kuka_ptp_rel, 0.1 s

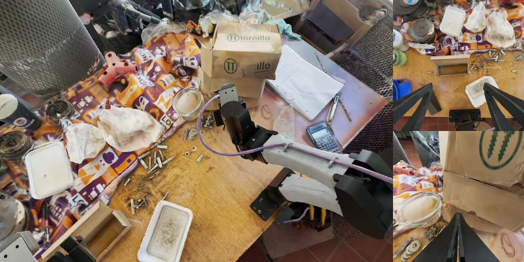R joints 1 70 26 15 29 8, 342 -306 151, 77 -48 -43, -47 -87 13, 0. L joints 12 74 90 -80 7 11, 272 266 306, 46 -2 -89, -2 -100 2, 90. Camera 146 3 794, 25 -24 -94, -69 -72 0

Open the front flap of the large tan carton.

R: PTP_REL {A1 -1.49, A2 2.45, A3 1.45, A4 1.36, A5 -1.59, A6 -0.60}
